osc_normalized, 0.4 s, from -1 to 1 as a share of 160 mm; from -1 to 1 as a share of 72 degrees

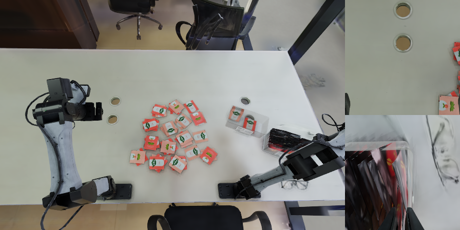R 155 -632 136, 0 2 -100, -94 35 1, 10. L 273 356 304, 48 1 -88, 2 -100 0, 98. Camera -88 38 969, 46 -3 -89, -1 -100 2

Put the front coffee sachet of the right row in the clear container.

[0.007, -0.021, -0.064, 0.000, 0.005, 0.017, 0.80, 0.000, 0.000, 0.000, 0.000, 0.000, 0.000, -1.00]
